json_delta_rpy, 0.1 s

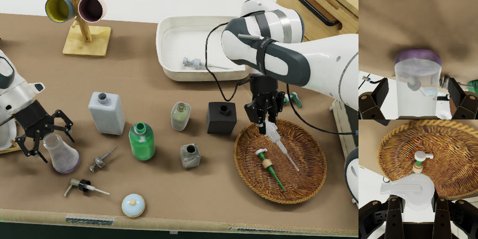R 427 -261 122, -59 -24 -77, 57 -80 -19, 41. L 351 330 46, -48 -52 -71, 75 -66 -3, 88. Camera -3 1 851, 52 -1 -86, 4 -100 4

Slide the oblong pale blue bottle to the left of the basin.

{"right": {"position": {"x": -0.8, "y": 6.8, "z": 4.4}, "rotation": {"roll": 1.0, "pitch": -0.2, "yaw": 0.3}, "grip": 0.00}, "left": {"position": {"x": -0.4, "y": -0.8, "z": -1.2}}}
